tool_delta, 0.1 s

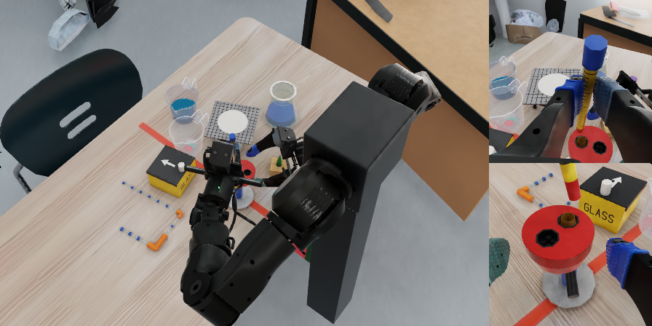R 30 1066 709, -93 34 -15, -16 0 99, 77. L -20 939 679, 24 13 96, 97 0 -24, 9. Camera 1206, 1 83 56, 100 -1 0

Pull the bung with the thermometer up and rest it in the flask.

R498499509500499500501 L500500500500500500491
